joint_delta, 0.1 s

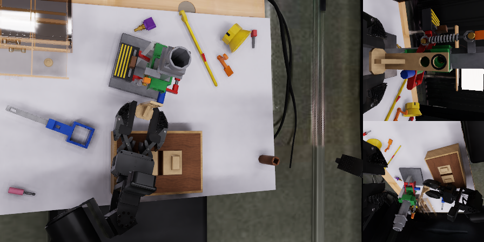R joints 60 -61 -90 -135 -23 -52 73, 237 -248 400, 33 61 -72, 13 73 67, 13. L joints 12 45 -51 -135 21 9 47, 349 49 123, 94 -25 -24, -26 -96 -1, 40. Camera 292 202 876, 4 -30 -95, -1 -95 30

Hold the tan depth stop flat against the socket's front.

R500500500500500500500501 L491489505512508500496460
